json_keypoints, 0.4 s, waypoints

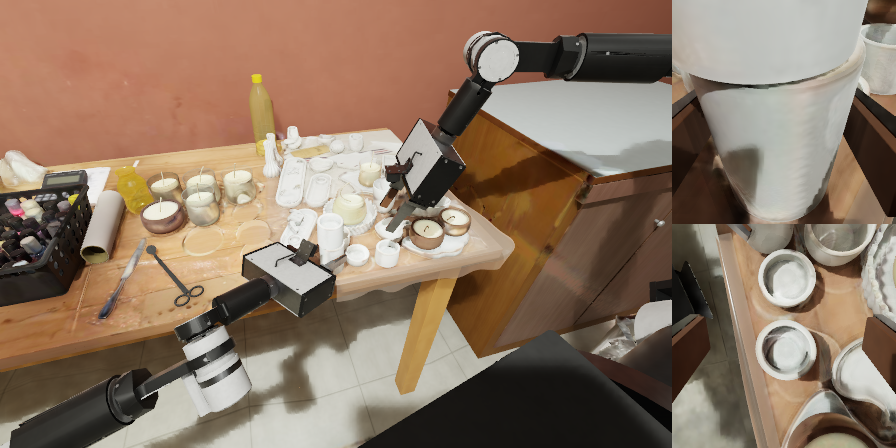R 503 -337 128, 17 37 -91, 91 -42 0, 66. L 533 -225 43, 40 -86 -31, -90 -43 1, 50. Base. Head -27 40. Camera 122 -27 505, 68 -35 -64, -45 -89 0
{"right": {"points": [482.0, -381.3, 237.0, 463.6, -318.8, 127.4, 541.9, -354.8, 127.6]}, "left": {"points": [484.0, -122.0, 79.9, 501.1, -240.1, 42.8, 564.1, -210.3, 42.4]}, "base": [0.0, 0.0, 0.000], "head": [-0.470, 0.697]}

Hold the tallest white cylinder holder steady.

{"right": {"points": [476.6, -394.2, 195.1, 459.8, -332.1, 85.2, 536.5, -368.3, 85.8]}, "left": {"points": [483.7, -122.0, 79.5, 520.7, -230.9, 42.6, 545.1, -219.3, 42.7]}, "base": [0.0, 0.0, -0.002], "head": [-0.468, 0.697]}
